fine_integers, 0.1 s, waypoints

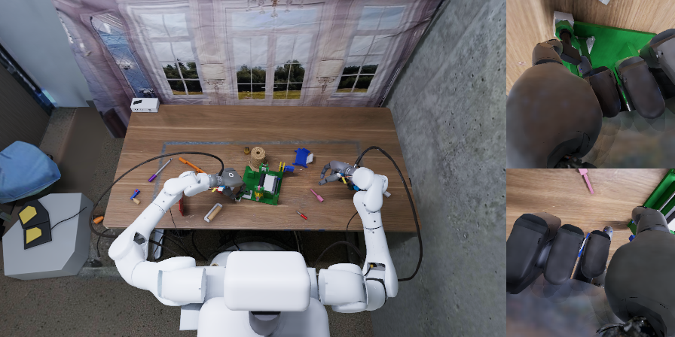R 474 -269 181, -21 39 -90, -85 37 37, 31, tips -66 -140 233, -63 -180 234, -26 -135 139, -12 -144 129, 5 -151 122. L 459 97 69, 1 -1 -100, 76 -65 1, 26, tips -68 151 218, -68 186 218, -32 147 125, -13 153 117, 9 153 118. Camera -107 31 1335, 48 0 -88, 1 -100 1
47385,-26876,18104,-15966,25815,7112,3136,-6580,-14032,23346,-6304,-17999,23360,-2596,-13485,13878,-1176,-14354,12873,541,-15088,12244,45922,9695,6868,28412,13187,40,2575,-6821,15052,21797,-6788,18556,21797,-3158,14685,12487,-1300,15333,11692,873,15271,11842

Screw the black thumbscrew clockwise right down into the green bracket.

47410,-26960,18064,-16019,25828,6964,3110,-6602,-14001,23357,-6332,-18066,23375,-2596,-13485,13878,-1179,-14360,12867,541,-15088,12244,46110,9905,6666,29105,11857,12,0,-6819,15052,21797,-6786,18553,21796,-3159,14688,12482,-1300,15334,11692,873,15271,11842
